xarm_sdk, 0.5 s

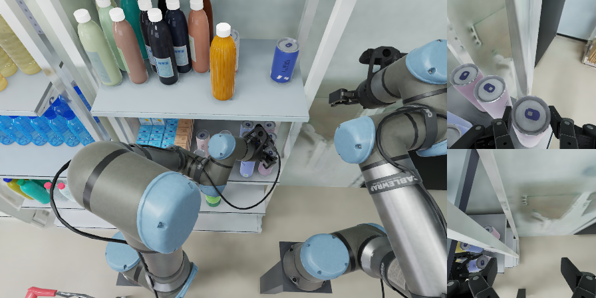R 373 -341 426, 49 1 -87, -2 -100 -2, 88. L 375 -163 141, 36 -63 -69, -87 -50 0, 55. Camera -139 4 983, 53 1 -85, 3 -100 1
right.set_servo_cartesian([372.7, -341.4, 425.6, -178.5, -29.3, -2.0])
right.set_gripper_position(850)
left.set_servo_cartesian([374.5, -163.3, 141.0, -179.8, -46.3, -60.2])
left.set_gripper_position(531)

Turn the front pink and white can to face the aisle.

left.set_servo_cartesian([374.4, -162.9, 143.8, -179.7, -44.2, -21.2])
left.set_gripper_position(144)
